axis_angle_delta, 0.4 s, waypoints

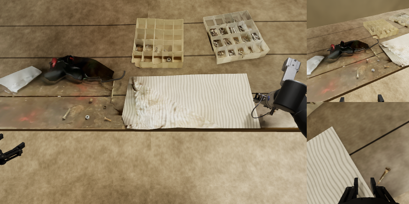R 562 -392 57, 37 -12 -92, -49 -87 -9, 25. L 363 426 200, 75 -31 -58, -37 -93 1, 70. Camera 156 -7 858, 46 2 -89, 1 -100 -2

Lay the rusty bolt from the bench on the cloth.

right position: -2.2 -4.6 -1.6; rotation: -0.05 0.08 -1.00 25.2; gripper: 2.6
